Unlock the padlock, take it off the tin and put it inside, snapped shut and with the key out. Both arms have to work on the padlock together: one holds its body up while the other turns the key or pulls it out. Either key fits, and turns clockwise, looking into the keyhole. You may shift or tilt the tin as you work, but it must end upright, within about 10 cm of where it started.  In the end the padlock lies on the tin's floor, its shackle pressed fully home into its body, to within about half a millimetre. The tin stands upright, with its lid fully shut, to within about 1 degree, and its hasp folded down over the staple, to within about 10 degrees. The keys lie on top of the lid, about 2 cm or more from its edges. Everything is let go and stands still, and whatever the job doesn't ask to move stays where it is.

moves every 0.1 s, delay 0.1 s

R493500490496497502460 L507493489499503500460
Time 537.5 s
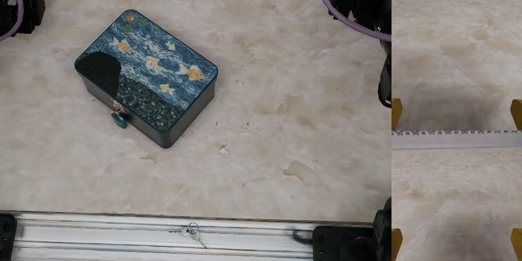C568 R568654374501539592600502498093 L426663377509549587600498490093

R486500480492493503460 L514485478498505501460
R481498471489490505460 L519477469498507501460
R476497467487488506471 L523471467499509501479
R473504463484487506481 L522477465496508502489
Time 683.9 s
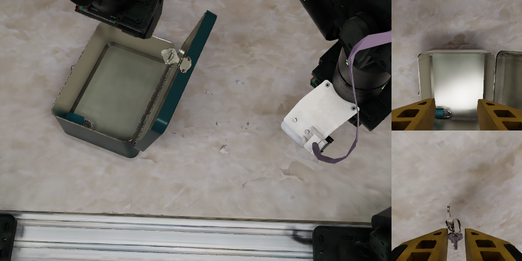C568 R553654321516598513432501574012 L479639345502597524592508462034

L495504500500497510500
L495503501500498509500
L498504501500498510500
L498505501500498510500
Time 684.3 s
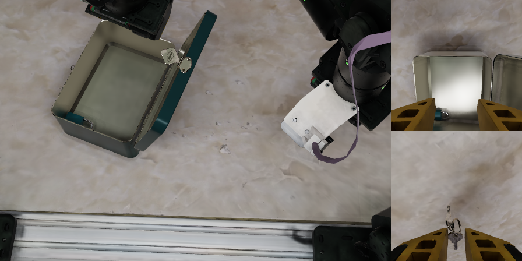C568 R553654321516598513432501574012 L481641345499597523592510463034

L498504500500498510500
L495503499501498509500
L492501499501498508500
L491500499501499508500
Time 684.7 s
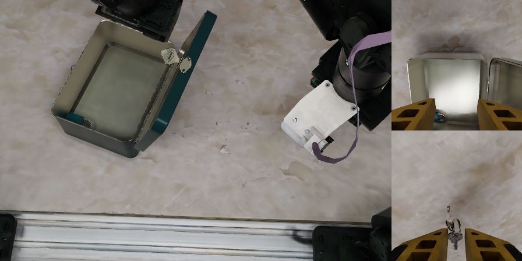C568 R553654321516598513432501574012 L484642345497597523592512463034

L491500500501499508500
L491500500501499508500
L491500499501499508500
L492500499500499507500
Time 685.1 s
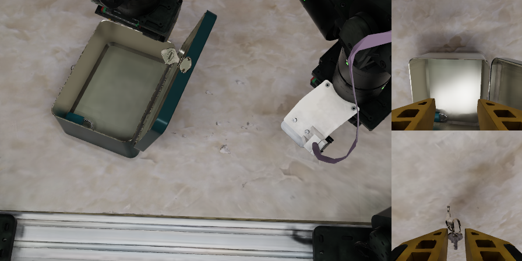C568 R553654321516598513432501574012 L483642345495597524592514463034

L494500499500499505500
L496500500
L497500500
hold
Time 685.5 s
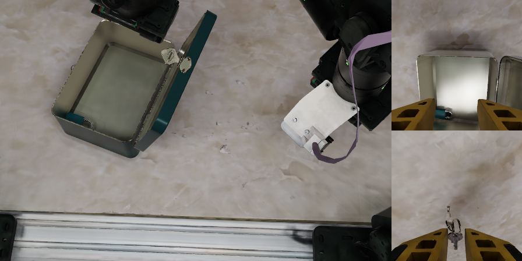C568 R553654321516598513432501574012 L481642345490596524591519464034

hold
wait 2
L497494500497507498500
L493488500494515497500
L490482499492522495500
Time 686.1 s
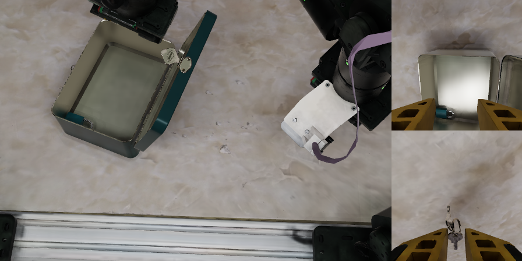C568 R553654321516598513432501574012 L481642345489597524590520462034

L488476498490525493500
L490469494491528491500
L494464490492530489500
L501463484493531487500
